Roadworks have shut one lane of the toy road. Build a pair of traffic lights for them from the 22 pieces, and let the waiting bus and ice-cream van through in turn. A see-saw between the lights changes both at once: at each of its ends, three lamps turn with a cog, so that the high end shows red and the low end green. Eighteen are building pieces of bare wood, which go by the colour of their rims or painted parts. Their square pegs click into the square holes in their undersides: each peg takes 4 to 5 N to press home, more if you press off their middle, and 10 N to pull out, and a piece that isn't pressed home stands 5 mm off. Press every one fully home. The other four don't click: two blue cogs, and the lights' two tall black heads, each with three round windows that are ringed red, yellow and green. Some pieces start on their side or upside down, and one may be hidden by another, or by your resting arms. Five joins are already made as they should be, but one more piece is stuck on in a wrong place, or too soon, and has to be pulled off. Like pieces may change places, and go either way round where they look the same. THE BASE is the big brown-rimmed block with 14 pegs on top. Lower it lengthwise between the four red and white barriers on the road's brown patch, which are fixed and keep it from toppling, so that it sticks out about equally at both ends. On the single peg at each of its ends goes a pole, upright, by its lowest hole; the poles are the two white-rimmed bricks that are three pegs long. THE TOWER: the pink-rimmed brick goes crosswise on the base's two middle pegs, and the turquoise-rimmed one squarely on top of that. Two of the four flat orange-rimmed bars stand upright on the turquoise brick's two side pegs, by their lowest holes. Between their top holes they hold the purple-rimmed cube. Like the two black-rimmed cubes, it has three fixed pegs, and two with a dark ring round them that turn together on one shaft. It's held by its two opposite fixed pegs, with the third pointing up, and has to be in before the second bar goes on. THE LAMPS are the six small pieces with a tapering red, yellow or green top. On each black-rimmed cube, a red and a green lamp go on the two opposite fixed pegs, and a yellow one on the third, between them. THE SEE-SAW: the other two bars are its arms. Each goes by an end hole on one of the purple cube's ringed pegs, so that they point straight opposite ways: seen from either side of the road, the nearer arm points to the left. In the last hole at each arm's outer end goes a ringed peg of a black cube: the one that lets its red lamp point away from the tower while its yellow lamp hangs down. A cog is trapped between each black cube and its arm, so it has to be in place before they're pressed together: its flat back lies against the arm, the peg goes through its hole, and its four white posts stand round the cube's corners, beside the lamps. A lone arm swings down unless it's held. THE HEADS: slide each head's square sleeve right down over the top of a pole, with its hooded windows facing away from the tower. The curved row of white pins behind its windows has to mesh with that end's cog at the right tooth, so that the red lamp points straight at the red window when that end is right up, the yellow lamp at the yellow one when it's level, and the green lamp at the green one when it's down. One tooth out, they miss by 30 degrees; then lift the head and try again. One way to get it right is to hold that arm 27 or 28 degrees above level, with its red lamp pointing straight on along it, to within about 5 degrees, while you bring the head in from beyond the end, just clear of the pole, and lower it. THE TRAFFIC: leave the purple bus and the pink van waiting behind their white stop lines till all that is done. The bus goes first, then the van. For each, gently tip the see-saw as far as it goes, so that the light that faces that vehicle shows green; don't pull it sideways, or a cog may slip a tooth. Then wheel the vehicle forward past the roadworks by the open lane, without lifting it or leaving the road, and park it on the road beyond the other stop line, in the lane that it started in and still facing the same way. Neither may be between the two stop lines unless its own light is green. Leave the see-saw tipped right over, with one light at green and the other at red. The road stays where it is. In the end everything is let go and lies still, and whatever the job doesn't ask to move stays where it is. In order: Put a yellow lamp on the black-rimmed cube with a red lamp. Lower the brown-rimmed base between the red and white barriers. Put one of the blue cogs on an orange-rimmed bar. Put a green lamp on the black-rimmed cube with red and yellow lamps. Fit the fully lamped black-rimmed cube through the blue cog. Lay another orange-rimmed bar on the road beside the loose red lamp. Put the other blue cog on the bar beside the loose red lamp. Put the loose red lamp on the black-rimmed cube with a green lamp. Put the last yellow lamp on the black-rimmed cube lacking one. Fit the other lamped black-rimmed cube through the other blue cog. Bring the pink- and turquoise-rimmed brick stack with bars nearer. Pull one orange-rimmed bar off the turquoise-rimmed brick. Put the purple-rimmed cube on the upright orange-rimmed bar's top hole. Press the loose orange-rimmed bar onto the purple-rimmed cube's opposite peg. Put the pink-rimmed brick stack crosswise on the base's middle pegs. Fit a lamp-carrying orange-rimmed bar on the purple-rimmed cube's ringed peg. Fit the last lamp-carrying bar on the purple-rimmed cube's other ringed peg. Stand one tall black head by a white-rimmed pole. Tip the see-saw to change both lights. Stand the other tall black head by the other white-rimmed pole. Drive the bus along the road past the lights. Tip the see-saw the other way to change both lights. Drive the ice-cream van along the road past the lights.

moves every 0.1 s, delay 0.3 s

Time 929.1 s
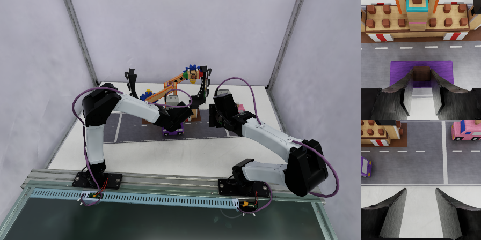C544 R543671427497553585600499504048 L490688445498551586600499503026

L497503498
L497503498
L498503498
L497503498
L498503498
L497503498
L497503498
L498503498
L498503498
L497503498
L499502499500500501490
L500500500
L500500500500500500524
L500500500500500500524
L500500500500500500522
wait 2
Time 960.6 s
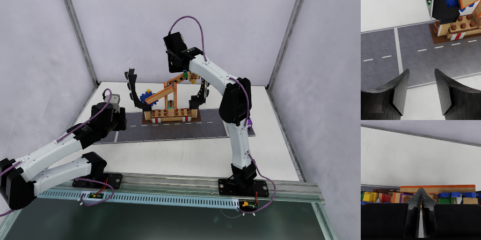C544 R496632478491547588599499511000 L432669431513535593599500487043

R502499505502502502500
R502499505502502502500
R502499505501502502500
R502499505501502502500
R502499505501502502500
R502499505501502502500
R502499504501502502500
R501499504
R500498503
R499498502
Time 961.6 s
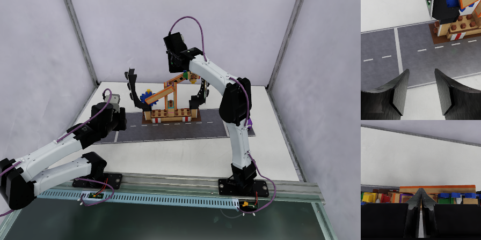C544 R496632478491547588599499510000 L432669431513535593599500487043

R499498502
R499497502
R499497502
R499497502
R500497502
R500499503
R500500503
R500505503
R501510503
R501515503
R503513502
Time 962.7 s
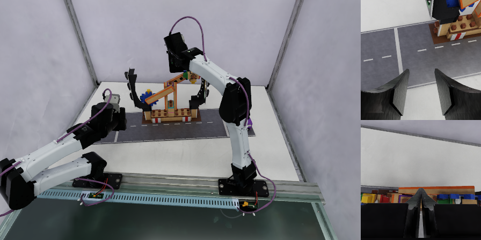C544 R496633479492547588600499510000 L432669431513535593599500487043

R503507503503501504500
R503504502503500505500
R504500501504500505500
R507501499503500504500
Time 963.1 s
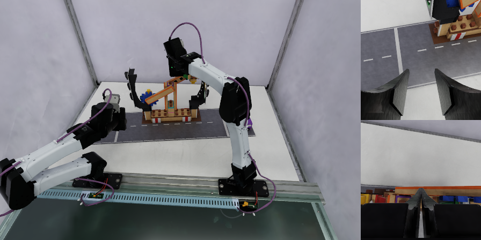C544 R496640480493549587600497509000 L432669431513535593599500487043

R508499498503500504500
R508497498503499504500
R508495497503499504500
R508494497503499504500
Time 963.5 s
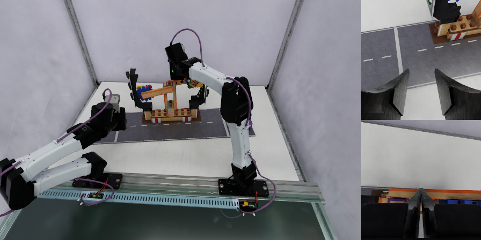C544 R498645481494549587600498508000 L432669431513535593599500487043

R508495497503499504500
R507496497503499503500
R507498497503499503500
R506500497503499502500
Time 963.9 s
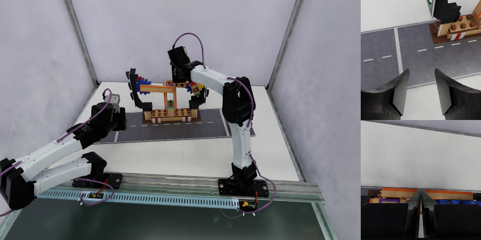C544 R500649481493549587600499508000 L432669431513535593599500487043

R505499497503498502500
R504499497503498502500
R503496497503498502500
R502494496503498502500
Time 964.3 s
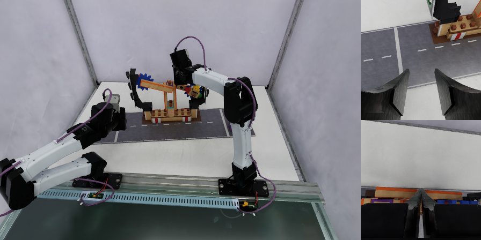C544 R501652481493549587600500507000 L432669431513535593599500487043

R501495496502498502500
R501498495
R501500496
R500502495
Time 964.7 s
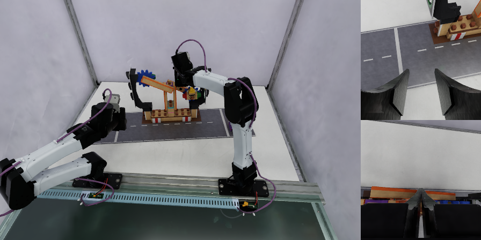C544 R502654481493548588600501507000 L432669431513535593599500487043

R500504495
R500506495
R500507494
R500508494
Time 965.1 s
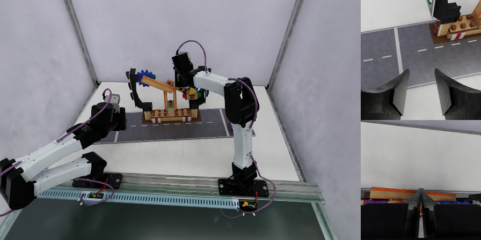C544 R502654482493546588600502507000 L432669431513535593599500487043

R500507494
R500507493498498499500
R500508493498498498500
R500507493498498498500
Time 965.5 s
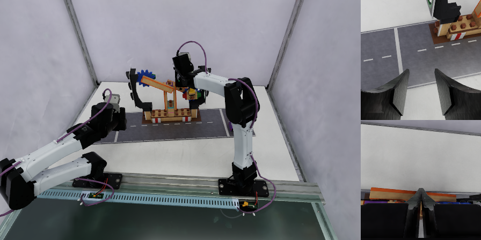C544 R502654482492545589600503507000 L432669431513535593599500487043

R500507493498498498500
R500508493498498498500
R500507493498498498500
R500508493498498499500
R500508493498498498500
R500507493498498499500
R500507493498498498500
R500508493498498498500
R500508493498498498500
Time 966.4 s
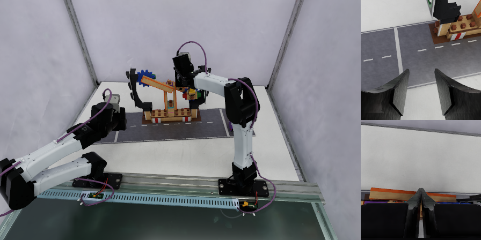C544 R502654482492544589600503507000 L432669431513535593599500487043

R500508493498498498500
R500507493497498498500
R500508492497498498500
R500508493497498498500
R500507493497498498500
R500507493497498498500
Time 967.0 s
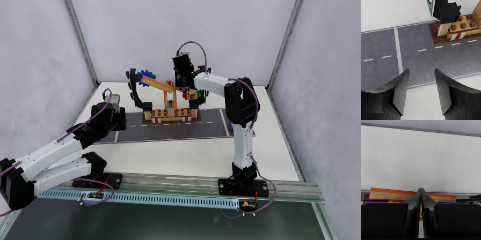C544 R502654482492544590600503507000 L432669431513535593599500487043

R500507493497498499500
R500507493497498498500
R500507493497498498500
R500507493497498498500
R500507493497498499500
R500507493497498498500
R500503493498499498500
R500498493
R500488492499500498500
R501477491499501499500
R501466487
R500454484
R498443485504501502540
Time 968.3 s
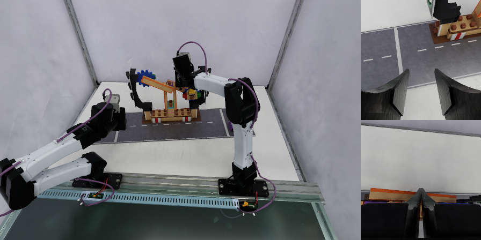C544 R502654482492544589600503507000 L432669431513535593599500487043

R498437487506502504540
R500429496509502506535
R501423504511503508500
R507421513513502508500
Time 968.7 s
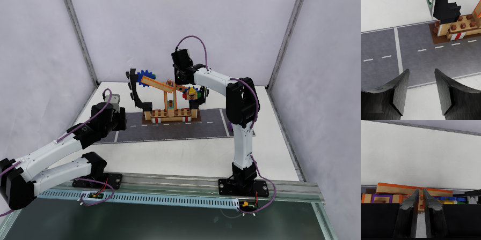C544 R502648479492548588600500508023 L432669431513535593599500487043

R513424520513502508500
R524437526511501505500
R533449531509500502500
R537464528507498499500
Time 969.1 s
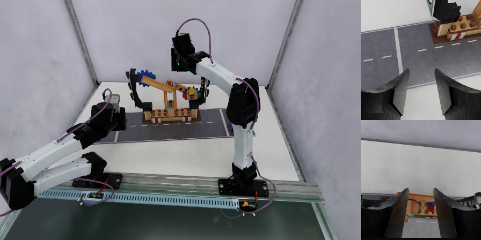C544 R501627480489537592599507509042 L432669431513535593599500487043

R535471523506496498500
R531475518505495497500
R531477517505494497500
R533479516506494496500
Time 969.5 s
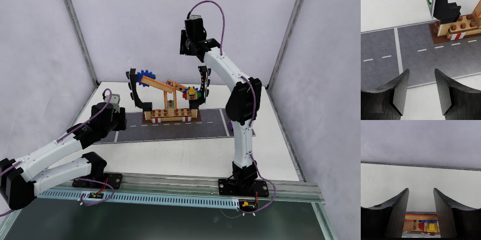C544 R513612490492528596599510506042 L432669431513535593599500487043

R534483515505495496500
R536486513505495495500
R536487511505495495500
R536488510506494495500
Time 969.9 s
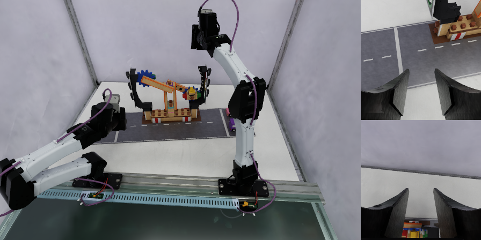C544 R525609495491526596599507508042 L432669431513535593599500487043

R537492508505494495500
R538495506505494495500
R536494503505494495500
R535492499506494495500
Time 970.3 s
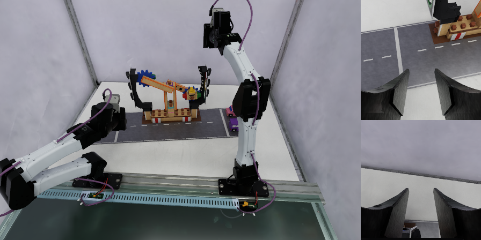C544 R539610499491527596600502509042 L432669431513535593599500487043

R535489496507494495500
R533488493508494495500
R533490491508494495500
R531493490507494495500
